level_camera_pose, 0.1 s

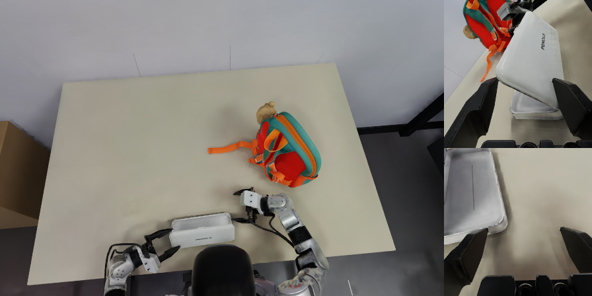R 44 989 235, -85 52 7, 9 1 100, 81. L -154 939 120, 87 15 48, 30 62 -73, 57. Camera 1012, 0 91 42, 100 0 0
R511747309415552507509501600081 L461735280587515548530562427057

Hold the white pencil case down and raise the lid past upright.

R511748309415553507510502600081 L461736280586516548530561426056
